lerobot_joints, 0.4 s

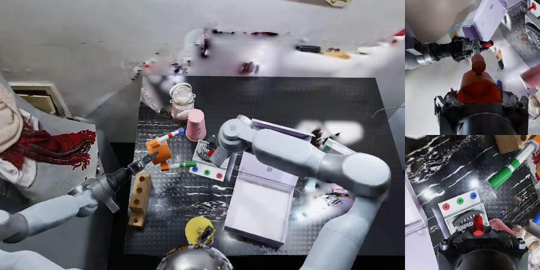R joints 29 60 -77 95 -4 -8 -57, 548 -40 194, 31 21 -93, 49 80 34, 19. L joints 1 -24 89 -90 42 13 -60, 510 153 244, 57 -81 16, 47 16 -87, 84. Camera -31 -5 1344, 49 0 -87, 3 -100 1
{"right_j1.pos": 29.0, "right_j2.pos": 59.9, "right_j3.pos": -76.7, "right_j4.pos": 94.7, "right_j5.pos": -3.8, "right_j6.pos": -7.7, "right_j7.pos": -57.0, "right_grip.pos": 18, "left_j1.pos": 0.8, "left_j2.pos": -23.8, "left_j3.pos": 89.5, "left_j4.pos": -90.1, "left_j5.pos": 42.4, "left_j6.pos": 13.3, "left_j7.pos": -59.6, "left_grip.pos": 83}

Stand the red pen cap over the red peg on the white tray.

{"right_j1.pos": 27.9, "right_j2.pos": 64.2, "right_j3.pos": -83.3, "right_j4.pos": 97.6, "right_j5.pos": -13.6, "right_j6.pos": -15.2, "right_j7.pos": -57.4, "right_grip.pos": 0, "left_j1.pos": 0.8, "left_j2.pos": -23.8, "left_j3.pos": 89.5, "left_j4.pos": -90.1, "left_j5.pos": 42.4, "left_j6.pos": 13.3, "left_j7.pos": -59.6, "left_grip.pos": 42}
